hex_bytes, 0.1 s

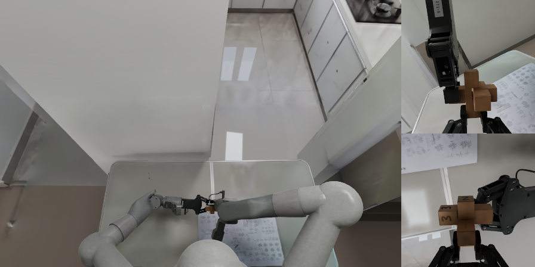R 59 1126 258, -18 93 33, -98 -19 0, 18. L 42 1167 248, 100 -4 -8, -6 38 -92, 18. Camera 1342, 0 88 48, 100 0 0

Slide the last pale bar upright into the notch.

800800800809800803F5F80F7FA7F780780D80DEB6
